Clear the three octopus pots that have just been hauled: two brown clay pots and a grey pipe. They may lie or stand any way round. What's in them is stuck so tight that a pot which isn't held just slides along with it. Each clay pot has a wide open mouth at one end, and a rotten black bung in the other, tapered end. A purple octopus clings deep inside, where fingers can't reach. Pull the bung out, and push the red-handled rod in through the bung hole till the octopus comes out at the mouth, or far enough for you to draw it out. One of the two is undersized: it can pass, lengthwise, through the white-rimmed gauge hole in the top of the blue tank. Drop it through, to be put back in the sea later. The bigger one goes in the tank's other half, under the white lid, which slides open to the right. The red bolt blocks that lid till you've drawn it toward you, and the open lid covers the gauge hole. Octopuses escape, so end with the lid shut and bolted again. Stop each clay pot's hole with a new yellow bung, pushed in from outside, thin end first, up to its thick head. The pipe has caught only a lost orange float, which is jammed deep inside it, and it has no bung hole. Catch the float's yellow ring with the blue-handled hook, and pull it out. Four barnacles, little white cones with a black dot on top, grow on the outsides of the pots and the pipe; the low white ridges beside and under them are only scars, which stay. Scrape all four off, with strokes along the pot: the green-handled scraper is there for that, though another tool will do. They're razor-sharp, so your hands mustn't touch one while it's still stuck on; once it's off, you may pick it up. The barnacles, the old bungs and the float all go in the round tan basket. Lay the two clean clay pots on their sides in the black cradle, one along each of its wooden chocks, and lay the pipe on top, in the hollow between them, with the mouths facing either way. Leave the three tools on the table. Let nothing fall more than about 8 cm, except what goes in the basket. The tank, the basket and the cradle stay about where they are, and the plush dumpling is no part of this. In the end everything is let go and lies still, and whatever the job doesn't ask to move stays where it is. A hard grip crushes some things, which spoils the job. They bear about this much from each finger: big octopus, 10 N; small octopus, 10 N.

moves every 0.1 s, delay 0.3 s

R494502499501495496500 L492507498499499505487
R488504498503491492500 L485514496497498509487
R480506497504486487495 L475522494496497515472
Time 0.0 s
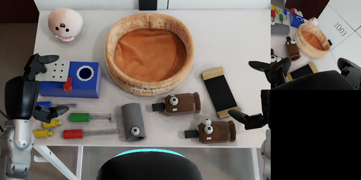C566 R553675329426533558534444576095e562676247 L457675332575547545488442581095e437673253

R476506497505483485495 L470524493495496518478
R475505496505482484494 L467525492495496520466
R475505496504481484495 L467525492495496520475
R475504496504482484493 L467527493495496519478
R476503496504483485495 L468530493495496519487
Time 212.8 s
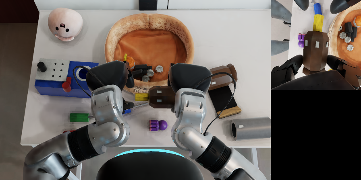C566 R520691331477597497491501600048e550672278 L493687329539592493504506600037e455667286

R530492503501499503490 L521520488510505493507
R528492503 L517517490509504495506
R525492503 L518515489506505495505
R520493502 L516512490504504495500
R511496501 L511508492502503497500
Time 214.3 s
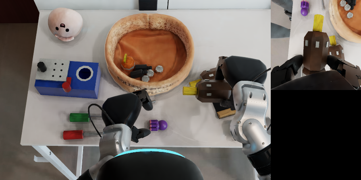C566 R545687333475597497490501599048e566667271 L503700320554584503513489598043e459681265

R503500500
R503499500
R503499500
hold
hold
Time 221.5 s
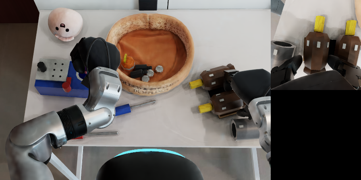C566 R556704334484599502463492593052e570666265 L470685344450586506522506597026e451655294

R502477499500500500505 L489504509502500523500
R507467492502504497509 L492505507502499519500
R513465486504510493509 L493504506502499515500
R510474488504509494508 L494501504502498509500
R514482485505508493510 L495504503501499505500
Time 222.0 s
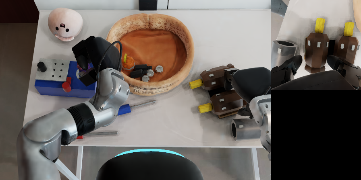C566 R556700333485599502463493593053e571665264 L466687348425565508521512597026e456655296

R519491480504508493510 L496506502
R521493476504508492508 L497506502
R516491483505507494507 L497504502
R513495488505506495506 L497504502
R511500492504505496506 L497504502
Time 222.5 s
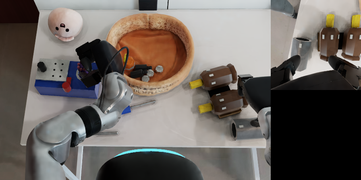C566 R561694324494600505473494596058e575664256 L466690348418556509520513597026e459658295

R510503493503504496505 L497504502
R509503494502503497505 L496503501501497499500
R508503494502503497505 L496502501501497499500
R507503495502503497505 L496502501
R507503495502503497505 L497502502
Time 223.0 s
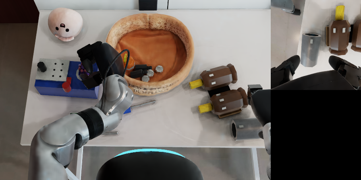C566 R565694319500600508479492597060e575663249 L466693348418556510520513597026e461659294

R507503494502502497505 L497503501
R505503495501501498505 L497502501
R504501498 L497501501
R503499500 L497500501
R503499499 L497499501
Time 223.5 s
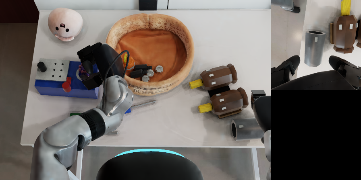C566 R567696316502600510482491598060e575664246 L465694349418556510520512597026e462660294

R503499499 L497499501
R503499499 L497499501
R502499500 L497499501
hold
hold
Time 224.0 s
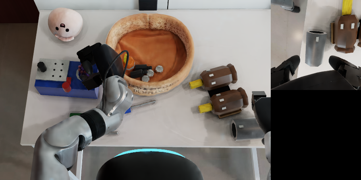C566 R567696316503599510482491598060e575664246 L465694349418556509519512597026e462660294

hold
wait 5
R497508500497501499500 L500500500500500500523
R493515500493501499500 L500500500499500500523
R493521500493501499500 L500500500500500500517
R497523499494500499500 L500500499499500500512
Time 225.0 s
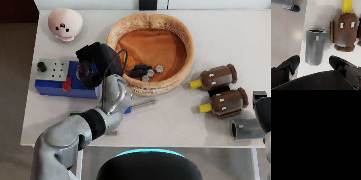C566 R567696316504599510482490598061e575664246 L465694349418556508518512598027e462660294

R500522499497500499500 L500501499499500500509
R500520500 L500501499499500500507
R499514500 L501488500500500500506
R499507500 L500474500500500500505
R499503500499499500460 L501469499501501496505
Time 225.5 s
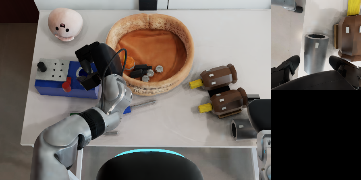C566 R566703316504600504484496599061e573666248 L465694349418557508518512598039e461660294

R499502500499499500460 L503473498501501491500
R499502500499499500460 L501481494501500484500
R499502500499499500460 L497483493502498478500
R499501500499500500460 L493488489502497475500
R499501499499500500460 L491491486502497474500
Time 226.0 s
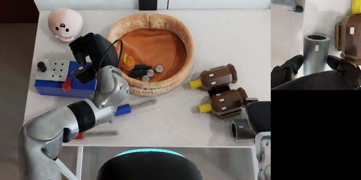C566 R566706316505600504484497599047e572667248 L463684349421561508517510598040e455654296

R499490499 L488494484502497474500
R499479498 L487494483503498474500
R495466505501497500490 L487496482503498475500
R493458513503495499490 L487496482503498475500
R494466513503495499490 L491495488503499481500
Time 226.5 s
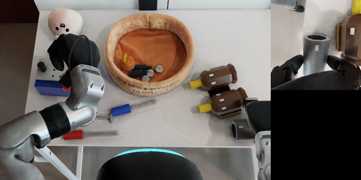C566 R566705316505600502483499599047e573667249 L457680343445583505514504599040e443651291

R490472519502494499490 L491494490503499483500
R486476525502494499490 L490495489503499483500
R484478529502494499490 L487496487503498484500
R484488528499495499490 L489494488504498483500
R484493528499495499490 L490493490504499484500
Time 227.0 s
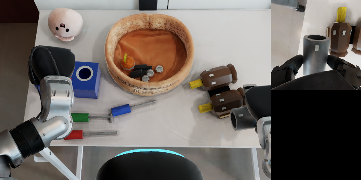C566 R562692321506600504476498597047e575663254 L451680336471596504512499599040e432651282

R485496526500496499490 L490493491503499486500
R490498520500497498490 L493493494503499488500
R492500517500497498490 L495493495503499491500
R494501515501497498490 L495494496503499492500
R494501513 L495494497503500494500
